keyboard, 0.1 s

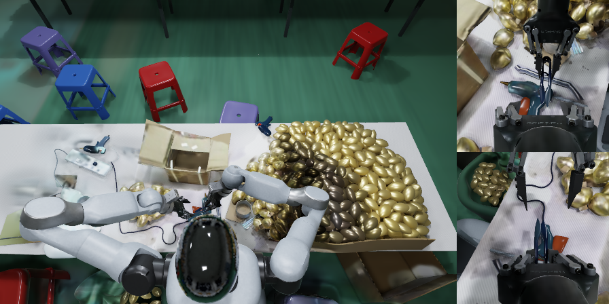R -121 1264 434, -47 87 -18, -36 -1 93, 23. L -190 1226 420, 45 87 21, 41 0 -91, 69. Camera 1413, -1 85 52, 100 1 0

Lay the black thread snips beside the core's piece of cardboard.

R> d16 f7 s14 e1 x13 L> r2 w1
